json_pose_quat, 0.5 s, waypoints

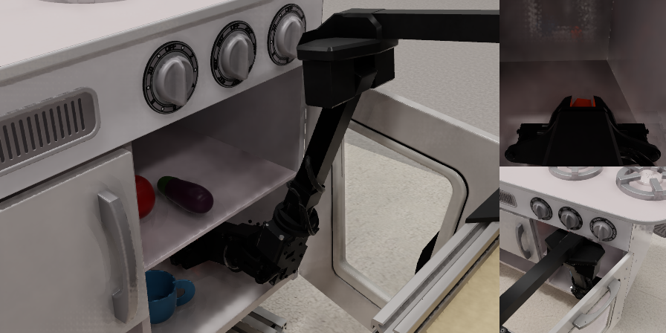R 466 -8 24, 97 -6 -23, -6 -100 0, 23. Camera -29 448 510, 56 -66 -49, -76 -65 0
{"arm": {"position": [0.466, -0.008, 0.024], "rotation": [0.020, 0.783, -0.023, 0.621], "gripper": 0.023}}

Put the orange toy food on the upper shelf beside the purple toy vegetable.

{"arm": {"position": [0.464, -0.009, 0.032], "rotation": [0.020, 0.780, -0.023, 0.625], "gripper": 0.017}}
